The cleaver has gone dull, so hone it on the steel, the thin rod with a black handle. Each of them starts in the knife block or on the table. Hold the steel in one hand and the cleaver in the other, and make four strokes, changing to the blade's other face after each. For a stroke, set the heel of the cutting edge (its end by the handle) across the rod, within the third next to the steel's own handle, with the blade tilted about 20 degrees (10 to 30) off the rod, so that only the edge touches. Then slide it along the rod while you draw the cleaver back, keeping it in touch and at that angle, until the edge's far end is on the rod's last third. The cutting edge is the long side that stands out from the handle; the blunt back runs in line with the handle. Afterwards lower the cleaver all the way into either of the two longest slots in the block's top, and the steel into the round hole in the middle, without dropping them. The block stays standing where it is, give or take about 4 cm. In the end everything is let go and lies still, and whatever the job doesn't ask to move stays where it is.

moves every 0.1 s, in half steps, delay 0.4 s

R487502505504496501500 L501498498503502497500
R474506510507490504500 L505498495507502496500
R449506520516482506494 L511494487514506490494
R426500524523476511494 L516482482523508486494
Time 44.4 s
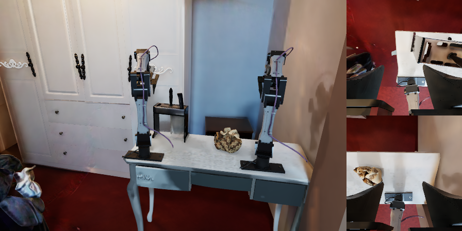C520 R636590573511587547598499478087 L459590607506588548599502483087

R407498523528470514491 L521476476529512483491
R402500522529470518494 L525476475531514482494
R417500514523474517500 L522482480525514486500
R416502512521474518495 L524486482523516486494
R411502515523472519495 L524488482525516486494
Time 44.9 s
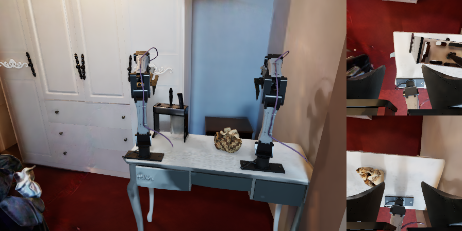C520 R630593577505585553599502487081 L460591605510585552598499482080

R420500509520474516500 L522488482522516489500
R417500504519472518494 L524484480524516488494
R411500507521470520494 L524484482528516487495
R420498503518474516500 L521488485524514488500
R418498499517472519494 L524486482524516488494
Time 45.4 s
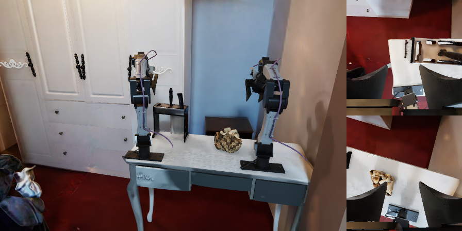C520 R614596582489576564599510506072 L463590601520575563597494476070

R412498501521470518494 L526488481526516488494
R421498498516472517500 L522490482522516490500
R418500493514470517494 L526488481524516490494
R413498496517468519495 L527490483528516489494
R422496492514472517500 L522492482522514490500
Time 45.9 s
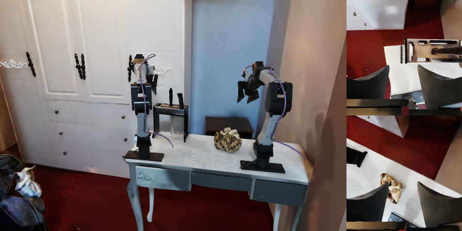C520 R600599585472566570596515525062 L466589598529563572595491470062

R419496489514470517494 L524492480522516490494
R413494490516468517494 L526490481526516490495
R422494486514470515500 L525494484520516491500
R420496484514468515494 L526494481520516491494
R414494486516466517494 L529494483525516492494
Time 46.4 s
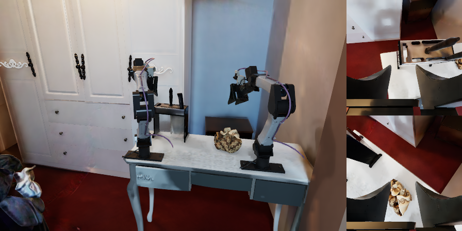C520 R586602587454555570588519543054 L470589594537550579592490463053

R426494483512470514500 L524494482521514493500
R423498481511468512500 L526494479519516493500
R416498485513466513500 L527494483521516493500
R426502485509470512500 L525494484519514493500
R426506483509468510500 L528492481519516493500
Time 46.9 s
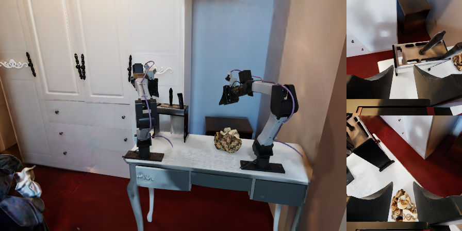C520 R570602588437542565577518562045 L473590591545536582589493455044

R418502483515466511500 L530494480521518493500
R430502482511470510500 L526494481517516494500
R429506478510470508500 L528496481517516494500
R421502480514468509500 L531494484519518495500
R425502479514470507500 L529496485516516496500
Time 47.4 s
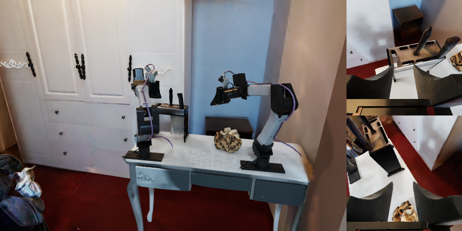C520 R556602587424531557563515576044 L477591589551525582585496448044

R423508481512472505500 L533496490514516497500
R420504484514472505500 L536496495514516497500
R418504485514472505500 L534498498514514497500
R439498488512480505500 L520498499510506498500
R447486492512484505500 L518498506508502498500
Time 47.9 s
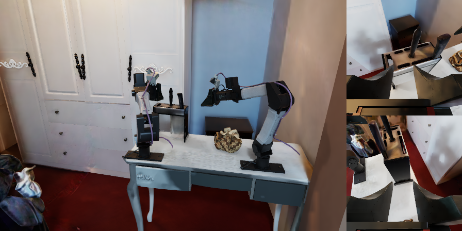C520 R541602586413521545547510588044 L481591587558514580581501441044

R452480495512488505500 L519494510508502498500
R451480500510490506500 L517494510
R456472505512492505500 L513498511
R463468507512494505500 L510500514
R468466506512496505500 L507500513
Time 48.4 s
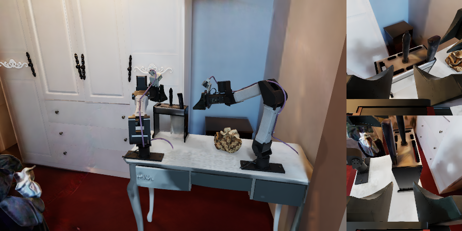C520 R529607584408517535536507593044 L487591588565508575575504434044

R471468507510496506500 L507498513502498500500
R471468509510498506500 L509498512
R471470509510500506500 L511498512
R473470509510500506500 L511500510
R478468510510500506500 L508498506
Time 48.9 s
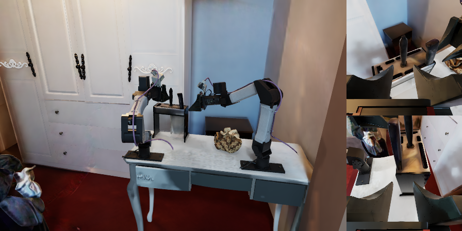C520 R523608584406517530531506595044 L490591589566507575575505434044

R484468510508500506500 L503496505
R485468508508500506500 L501496504
R487468507507500504500 L500496502
R487468505507500504500 L502496501
R487468507507500504500 L502496501
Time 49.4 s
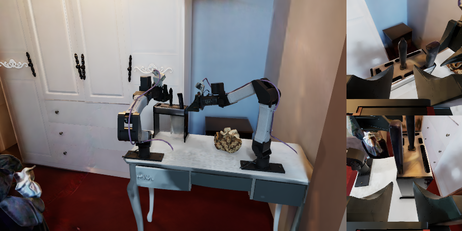C520 R520609584406516530531505595044 L491592591566506575575505434044

R491478504505500503500
R497488503
R498496500
hold
hold
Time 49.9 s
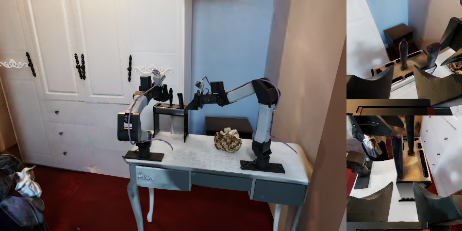C520 R519606585406514530531504595044 L491591591565506575575506434044

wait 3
R489498497502500501500 L508494508
R475494492 L517490519502502501500
R464496496 L523492527
R465494507502504501500 L521490528
R476498510 L511488520
R480498511 L507486519
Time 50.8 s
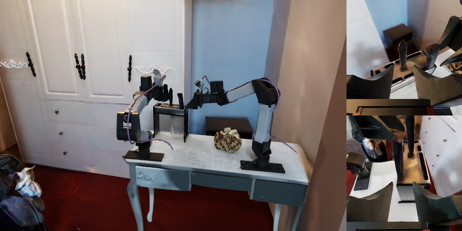C520 R517605584405513530531503595044 L493591592566506575574506433044

R482496511 L506482517
R484496510 L508484515
R486498510 L507482513
R485498508 L507480513
R485496506 L507480511
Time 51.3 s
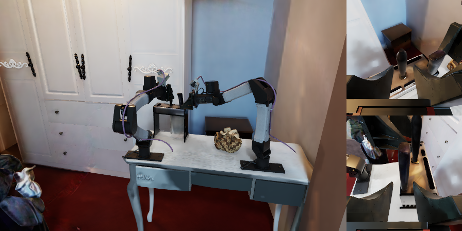C520 R511605585406513530531502595044 L497592597567507574574506433044

R487496505 L505478511
R487496507 L506476509
R491498506501500504460 L503476505505500497460
R495498503500500502460 L501474504505500497460
R498498500499500502476 L498474500505500497477
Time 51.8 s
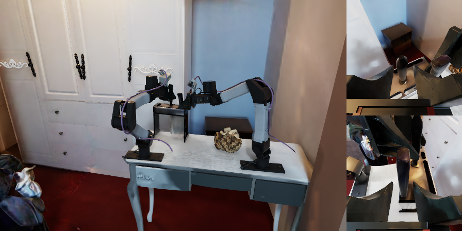C520 R508605586406513531531501595044 L499594599567508574574506433044

R498498500499500502486 L498474499506500499483
R498498500499500502486 L498474499506500499483
R498498500499500502486 L498472499506500499483
L498474499506500499490
L498474499506500499490
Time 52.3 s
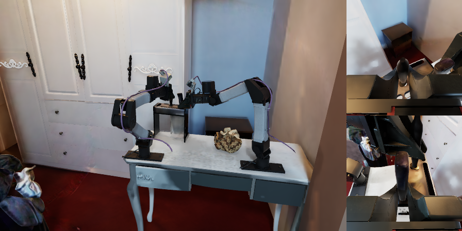C520 R506605587406512531532501595016 L500594601566508575574505433018

L500476498506500499490
L500480498
L500486500
L500490500
L500492500
L498494500
hold
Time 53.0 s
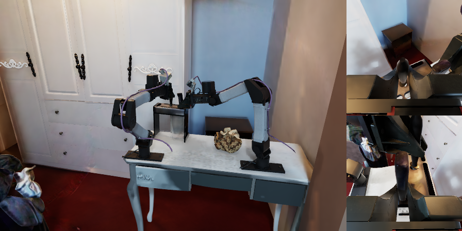C520 R506605587406512531532501595016 L500592601566508575574505433018

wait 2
R500482500 L499482502
R498462500 L499464502
R494426501 L499430502498500500490
R492390500505500505490 L499412502
R492362500508500508490 L497402505496500499490
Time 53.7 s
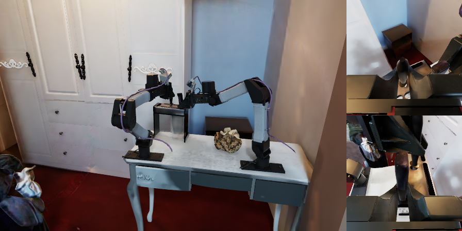C520 R506605587406512531532502595016 L500591600566507575574505433018

R493348498511500512490 L495402505496500499490
R497344495513500511490 L495404505494500499490
R501348494513500511490 L497408505494500499490
R502356493511500512490 L497416503494500499490
R502366493511498512490 L497422503494500499490
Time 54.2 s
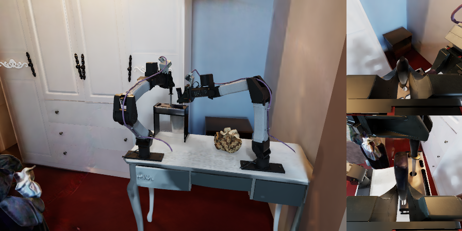C520 R505595588406517531532504595016 L500573600567507574574505433018

R501380494509498510490 L495430505492500500490
R502390493508498508490 L497432505492500500490
R502398491508498506490 L497438505492500500490
R504398491508498506490 L497444505492500500490
R504402491508498506490 L499454506492502500490
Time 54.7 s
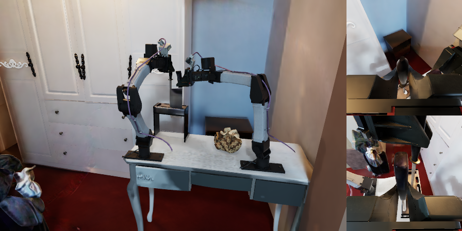C520 R504572588406512532532502595016 L500553601566509574574503433018

R503408489508498508490 L501460506492502500490
R505416486508498506490 L499470506490502500490
R504426485507498504490 L498474509489500498490
R510436467512496499490 L486484518486492495490
R519442450519492493490 L475492523483486490490
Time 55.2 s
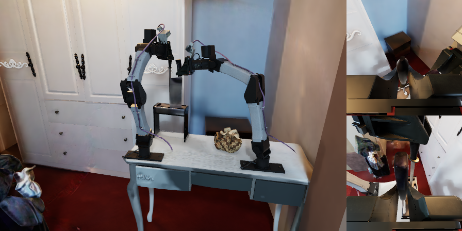C520 R503555589406511532532502595016 L499534601566510574575502433018

R531452431527488485490 L460508528475478481490
R539454423539486482490 L452520532469474473490
R532462445536490489490 L467526524472482478490
R535468450540490488490 L474536519469482473490
R550470445543490483490 L471546517465482467490
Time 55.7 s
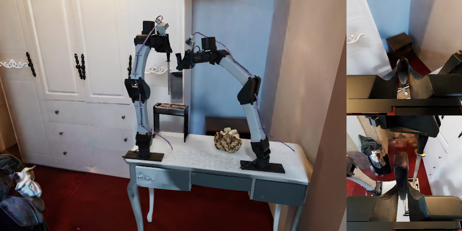C520 R504548585406514530530502595016 L496526603564510577577500436018

R560468440547488482490 L468558514458480461490
R561458444554486485490 L471564507457480457490
R558458457558488486490 L484568500456484455490
R552472469556488484490 L489572497456486453490
R542484486556490484490 L496578493455488451490
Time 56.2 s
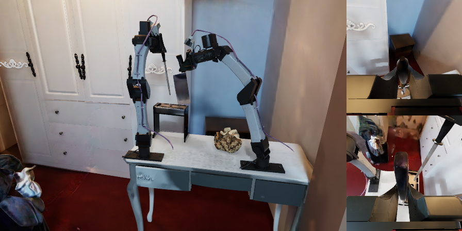C520 R507549575406525524521486597016 L487527607552510585585483450018

R538494495555492482490 L500582492453488450490
R532494503557492482490 L504586491453490450490
R529486507560492483490 L504586491454490447490
R524482513560490485490 L504588493454490447490
R520482516560490485490 L504590493454490445490
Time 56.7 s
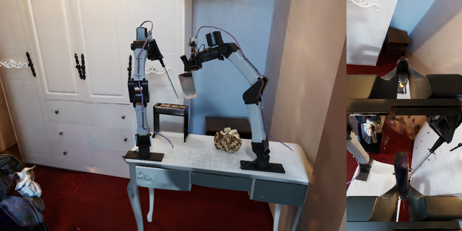C520 R513548568408531523508458590016 L481537606543517589582451470018

R511486520562490485490 L505588495458490444490
R505488521564490483490 L503588495457490442490
R499492523562490483490 L501588498457492442490
R495492524562490483490 L500586498459492440490
R495500520556490484490 L498586500459492442490
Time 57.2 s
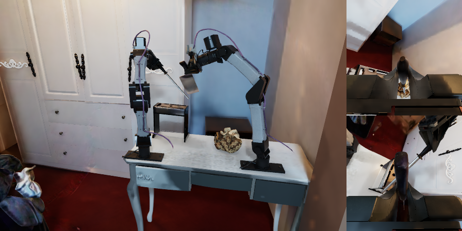C520 R514552571410535526498437578016 L481548604542523588568428486018

R497502513548492484490 L500580498462494445490
R503498505538492489490 L501568498466496453490
R508490498532494494490 L501562496469498458490
R513488495528496497490 L501556496473500463490
R518484488524498498490 L501554496476500467490
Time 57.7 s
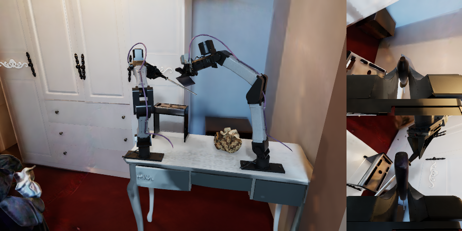C520 R508557577412536531486418556016 L479561605542524588544410504018

R521474487522498499490 L503550497476500471490
R521472485518498500490 L505546495477502473490
R521476485519496502490 L503544495479500474490
R519482485517496502490 L503546495480500476490
R521482483515496501490 L503544495480500476490
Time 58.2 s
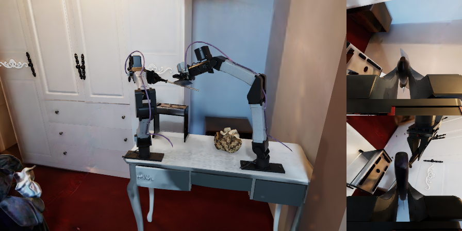C520 R505564580413538532479414546016 L477568605543525587526404515018

R521478483513498501490 L503538497481502480490
R519476483513498501490 L503532497483502481490
R519474485513498501490 L503530497484502483490
R519476485513498501490 L503530497484502483490
R519476485513496501490 L503530497484500485490
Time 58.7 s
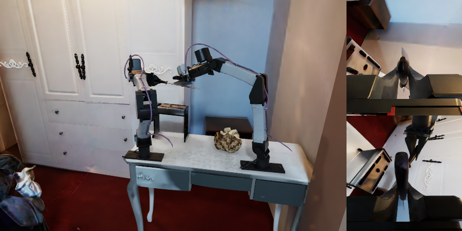C520 R505565579413537533479412543016 L477572605544525586518403519018

R519476485512496499490 L503530497484500485490
R516474488511498502490 L502524500487500489490
R513476493509498502490 L502516500492502494490
R510484498 L501510498
R505492503 L500508500
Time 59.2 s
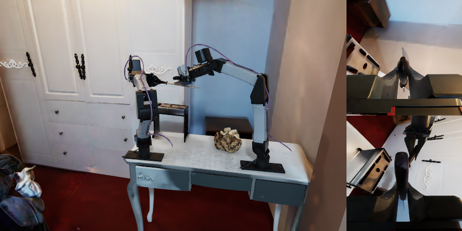C520 R506565578413537534478412542016 L477573604545526585514403522018

R501502504 L500506500
R499504504 L500506500
R499504504 L500504500
R499502504
R499502504
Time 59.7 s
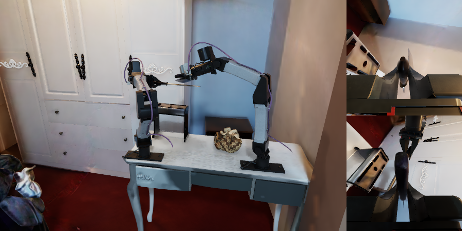C520 R507562577412535534479410537016 L478575604547527584510404525018

R499502504
R499502504
hold
hold
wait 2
R490510502500506498490
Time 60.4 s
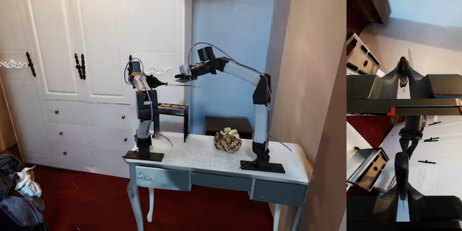C520 R507562577413535534478410537016 L478576604547527584510404526018

R483516504500512498490
R480528501499512496490
R478544493497506497490
R482554494494504493490
R490548492494502493490
R499522486
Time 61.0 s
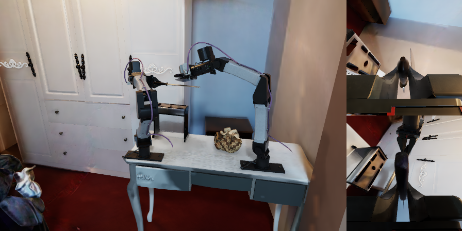C520 R507561577413533537481409536016 L478576604547528584511404526018

R503512479
R511506460495500497490
R516500447495500497490
R521494427493500498490
R528490413493500498490
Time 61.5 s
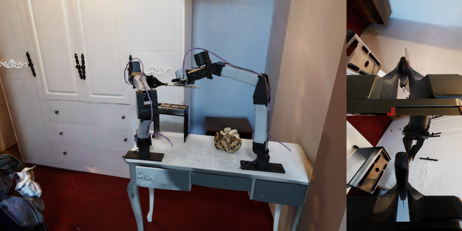C520 R504568577415535540480409537016 L477576604547528584512404525018

R521496435494502499490
R522496437494502499490
R525500434495504497490
R522502445495504495490
R524498437493504498490
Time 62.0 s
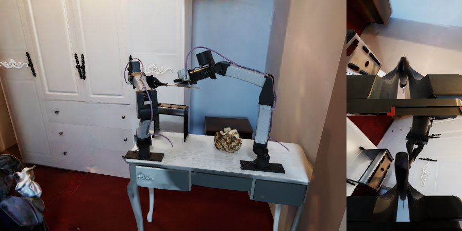C520 R507565566415535539479409537016 L477576604547528584511404526018

R525498434493504498490
R522500445493504498490
R525498441494504499490
R526498436493506498490
R522502447495506497490
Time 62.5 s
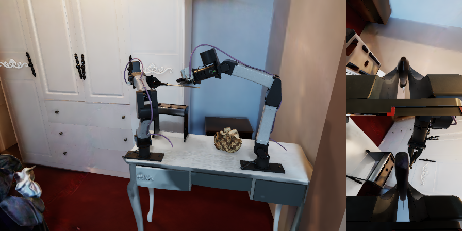C520 R510563556415536539479409536016 L477576604547528584511404526018

R524498445494506499490
R526494436494506499490
R523496449494506499490
R522484447494506501490
R523474443492506500490
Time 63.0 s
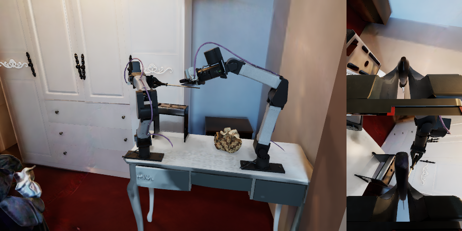C520 R514560541415536539478410537016 L477576604547528584511404526018

R513450433496506515490
R497430437497510532490
R491456453504516534490
R494480468508520531490
R499520486511522522490
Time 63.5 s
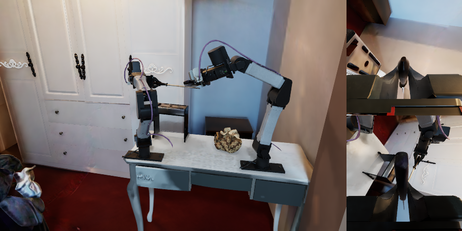C520 R518558528416538538476410536016 L478576604547528584511404526018

R503540495514520515490
R506540499515518513490
R506538499515516513490
R504536501517514512490
R502540501516512508490
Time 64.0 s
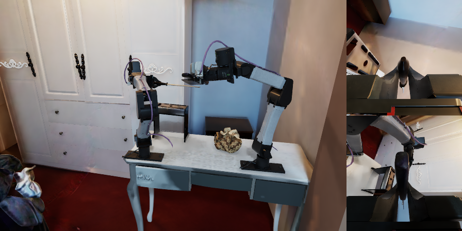C520 R514550517410513542504407537016 L478576604547528584510404527018

R499544506518510506490
R496544507518508506490
R492544516518508506490
R487544524518506506490
R482548544520504507490
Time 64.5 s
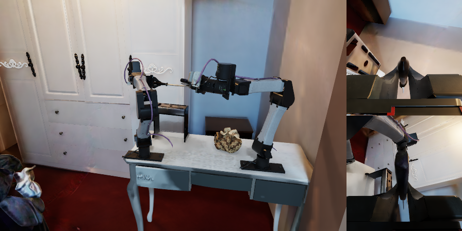C520 R513556517414494551524408531016 L478576604547528584510404526018

R473556560522502505490
R468552539519496495490
R460550532518490491490
R462542538517488496490
R463546558516490496490
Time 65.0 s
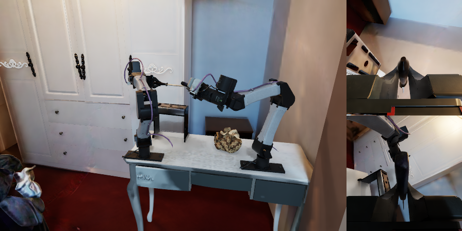C520 R514561524422476558544413523016 L478576604547528584511404526018

R462544538515488492490
R459542537512486491490
R459538543509484494490
R461540561509486496490
R463538542507486494490
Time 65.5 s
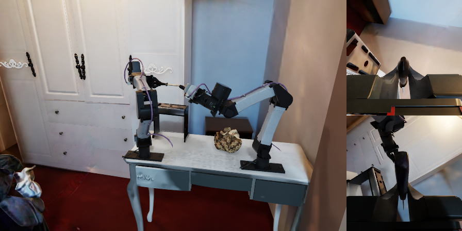C520 R513567537426469560549414516016 L478576604547528584511404526018

R458538541504484493490
R456536548504482493490
R458534564502486493490
R462526546503486495490
R461510536502484500490
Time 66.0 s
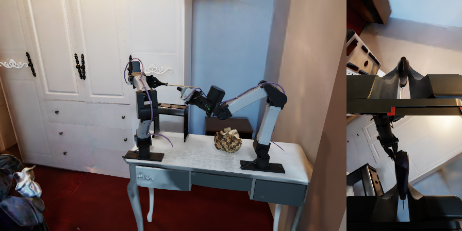C520 R511573552428467560549413510016 L478576604547528584511404526018

R464494531502484501490
R465490535502488501490
R468488530502488501490
R469490524502488501490
R473490517502490501490
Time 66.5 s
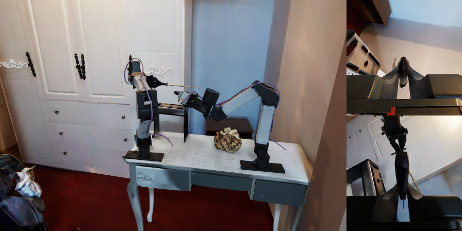C520 R508580564426470560545411511016 L478576604547528584511404526018

R476480520502492501490
R477468526503492503490
R480468521505492503490
R480478509502492501490
R477490499502490500490
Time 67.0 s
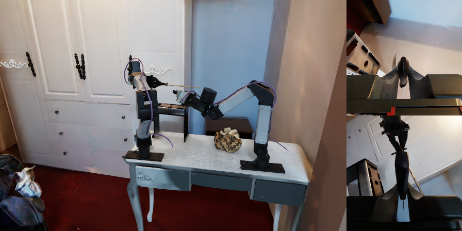C520 R506581571426470560545411511016 L478576604547528584511404526018

R477492497502490500490
R479490497502490500490
R479490499502492500490
R483492498502494500490
R490494500
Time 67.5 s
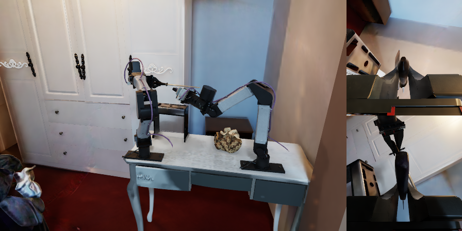C520 R506578574426469560546412510016 L478576604547528584511404526018

R496498501
hold
hold
hold
hold
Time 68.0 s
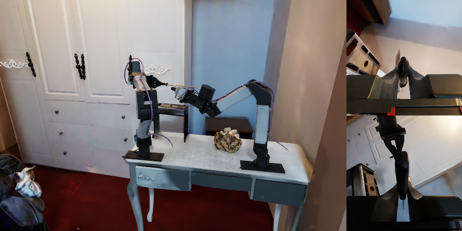C520 R504577573424468557545412511016 L478576604547528584511404526018

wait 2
R500492502
R499482504499502496490
R504474501
R511466495503502503490
R517464477503502505490
R522462462503504505490
R533456441503504505490
